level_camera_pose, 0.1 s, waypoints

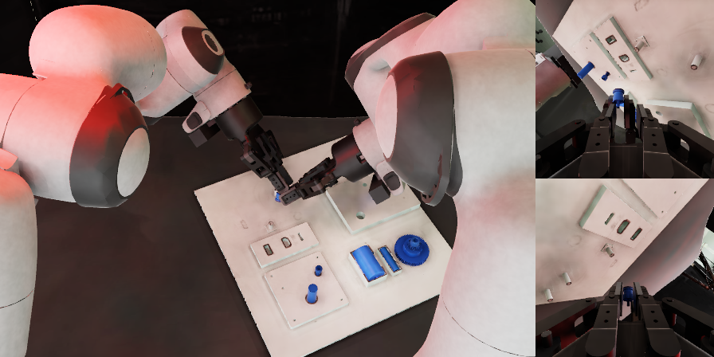R 42 860 599, -79 60 -15, -25 -54 -80, 12. L 23 850 623, 56 60 -57, 25 53 81, 24. Camera 961, 0 81 59, 100 0 0
R511715400421560485475446420012 L506712406556560443525553581024

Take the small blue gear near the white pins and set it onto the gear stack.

R513716400421560485475447419000 L501707411556560443526553581024
